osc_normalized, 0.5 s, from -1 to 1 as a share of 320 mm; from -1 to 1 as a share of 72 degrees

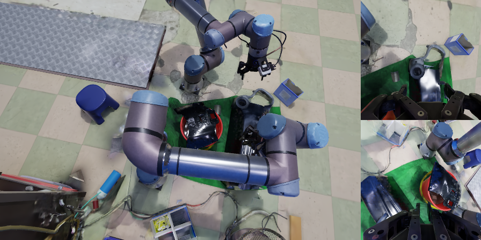R 358 -64 330, -41 4 -91, -80 45 39, 19. L 324 279 303, 23 -10 -97, 97 14 22, 88. Camera 171 -354 1132, -13 33 -94, 93 35 0

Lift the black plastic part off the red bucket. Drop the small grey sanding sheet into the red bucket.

[-0.139, 0.218, -0.114, 0.033, 0.315, 0.319, 0.56, -0.122, -0.052, -0.154, 0.081, 0.032, -0.465, -1.00]
